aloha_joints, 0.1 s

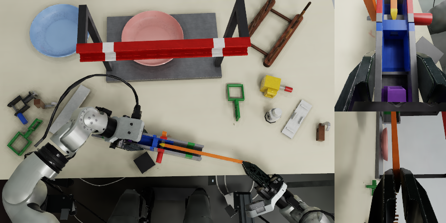R joints 3 -69 26 24 -61 -43 -68, 219 -221 72, 66 75 -1, 1 0 100, 8. L joints -66 57 -61 6 -36 14 -65, 277 48 76, -14 -69 -71, -98 19 1, 38. Camera 136 -21 830, 28 1 -96, 2 -100 0
[-1.157, 1.000, -1.057, 0.101, -0.633, 0.236, -1.133, 0.42, 0.044, -1.198, 0.456, 0.420, -1.072, -0.758, -1.181, 0.08]

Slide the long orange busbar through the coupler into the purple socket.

[-1.157, 1.000, -1.057, 0.101, -0.633, 0.236, -1.133, 0.00, 0.053, -1.186, 0.455, 0.393, -1.062, -0.738, -1.162, 0.00]
